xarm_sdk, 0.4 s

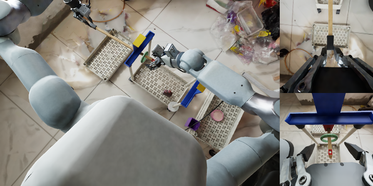R 407 152 333, 1 66 -75, 100 -2 0, 97. L 411 556 308, 0 -36 -93, -100 1 0, 20. Camera 91 18 1181, 14 8 -99, 52 -85 0
right.set_servo_cartesian([406.8, 152.1, 332.6, 180.0, -41.0, 89.1])
right.set_gripper_position(812)
left.set_servo_cartesian([410.9, 556.5, 307.9, 179.9, -20.9, -90.3])
left.set_gripper_position(167)

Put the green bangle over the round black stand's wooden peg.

right.set_servo_cartesian([408.6, 171.4, 312.3, 179.8, -38.7, 88.9])
right.set_gripper_position(818)
left.set_gripper_position(107)
